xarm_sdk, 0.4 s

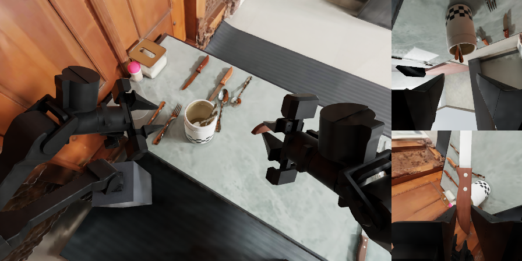R 300 30 295, 44 62 -65, -62 -32 -72, 17. L 207 276 259, 66 -50 -56, 65 76 8, 50. Camera 68 81 710, 32 19 -93, 51 -86 0
right.set_servo_cartesian([299.6, 30.3, 295.0, -132.4, 14.4, -47.9])
right.set_gripper_position(171)
left.set_servo_cartesian([206.9, 276.1, 258.6, 171.4, 55.4, 132.3])
left.set_gripper_position(490)

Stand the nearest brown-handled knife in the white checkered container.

right.set_servo_cartesian([281.7, 88.2, 332.8, -127.6, 29.6, -49.8])
right.set_gripper_position(0)
left.set_servo_cartesian([208.5, 275.5, 256.6, 172.3, 55.1, 133.1])
left.set_gripper_position(501)
